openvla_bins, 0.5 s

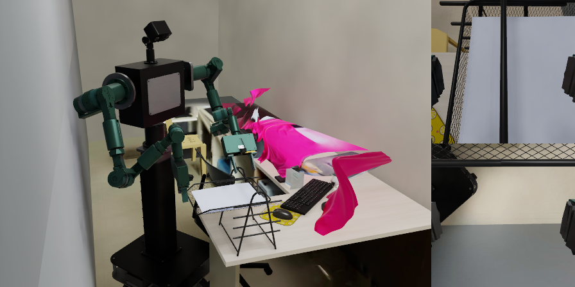R -141 221 1738, 8 93 36, 29 33 -90, 80. L 133 116 1833, 20 90 -38, -96 10 -28, 80. Camera 1070, 0 -94 -34

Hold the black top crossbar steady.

128 133 128 128 128 128 255 129 135 123 126 130 128 217
